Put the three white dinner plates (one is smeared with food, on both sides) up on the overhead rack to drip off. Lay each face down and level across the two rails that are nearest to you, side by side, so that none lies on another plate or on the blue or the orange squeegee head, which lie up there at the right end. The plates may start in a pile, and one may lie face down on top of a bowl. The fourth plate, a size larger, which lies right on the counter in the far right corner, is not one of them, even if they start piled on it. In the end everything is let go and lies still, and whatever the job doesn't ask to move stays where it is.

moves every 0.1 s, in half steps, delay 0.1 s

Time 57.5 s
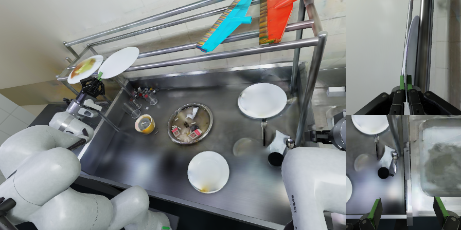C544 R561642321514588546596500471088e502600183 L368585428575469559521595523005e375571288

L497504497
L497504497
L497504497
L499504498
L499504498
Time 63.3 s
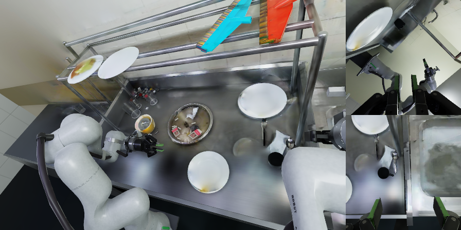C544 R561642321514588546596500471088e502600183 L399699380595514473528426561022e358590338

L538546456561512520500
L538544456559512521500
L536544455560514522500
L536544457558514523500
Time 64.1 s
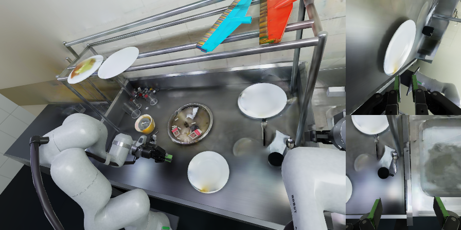C544 R561642321514588546596500471088e502600183 L404716371587543475547413513022e365584331

L541534470548508518500
L536528474539506517500
L529516480532504513500
L526510483524500509500
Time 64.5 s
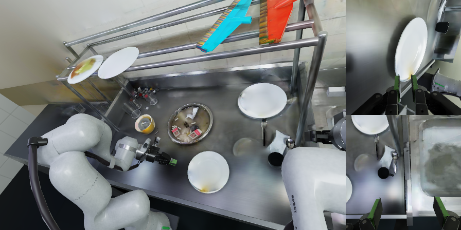C544 R561642321514588546596500471088e502600183 L408724367581555480554416490022e368581328

L523506488519498506500
L523506488515498506500
L524506490515498506500
L524508490513498506500
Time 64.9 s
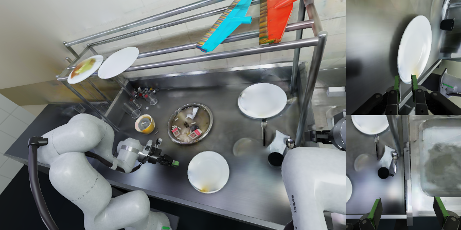C544 R561642321514588546596500471088e502600183 L409728366579559482556419482022e370581327

L524510490513498506500
L522508489510496505500
L520504489509496503500
L516502491508496504500
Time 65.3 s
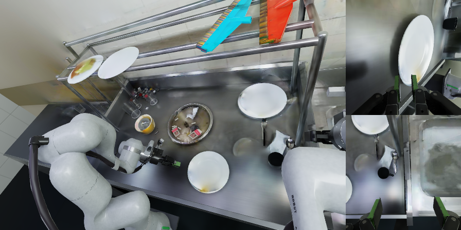C544 R561642321514588546596500471088e502600183 L411729366578560483557421479022e371581328

L512500492508496504500
L513500494508496504500
L513498494507496502500
L515498493505496503500
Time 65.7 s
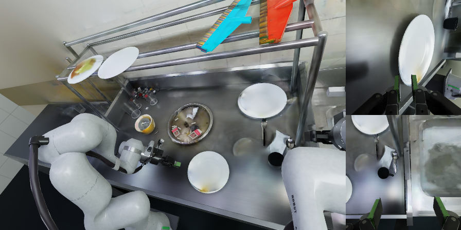C544 R561642321514588546596500471088e502600183 L411729365578561484557421479022e371581328

L512496492505496503500
L507494496
L502490499
L496490501
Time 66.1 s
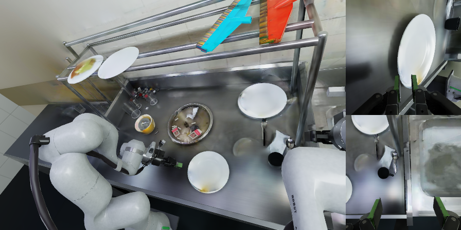C544 R561642321514588546596500471088e502600183 L413731364577562485558422478022e372581327

L495492504
L496496501
hold
hold
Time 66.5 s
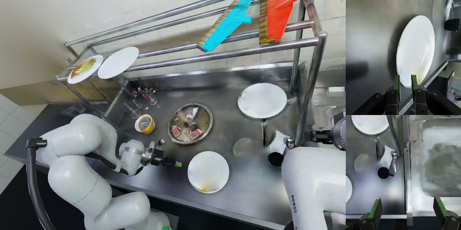C544 R561642321514588546596500471088e502600183 L413729364577562487559423477022e373580325

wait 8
L515528501497500490500
L527552499494502483500
L527556499494502483500
L534562501495504485500
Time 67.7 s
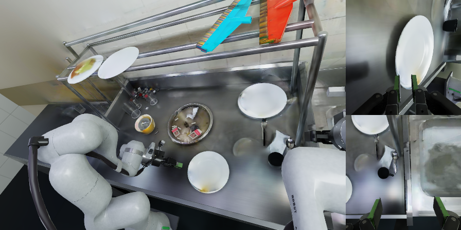C544 R561642321514588546596500471088e502600183 L414731363579560487557421478022e372581328

L540558506496504489500
L542548507499504492500
L544538505500504494500
L537530505
